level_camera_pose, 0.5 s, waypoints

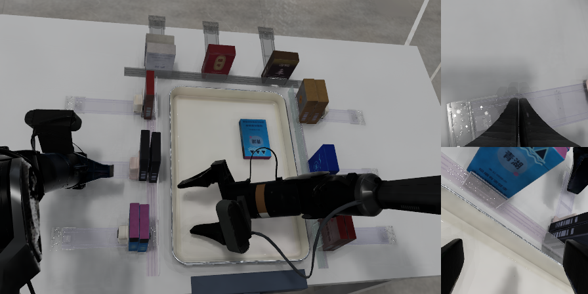R 93 665 235, -78 62 7, -39 -57 72, 79. L -95 702 311, 27 84 48, 96 -27 -7, 0. Camera 719, 19 87 46, 98 -21 0
R523666309422562507461443572079 L476675328527584548596473493000

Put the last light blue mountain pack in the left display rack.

R529666318437574525439433543078 L476677325526585545596474493000
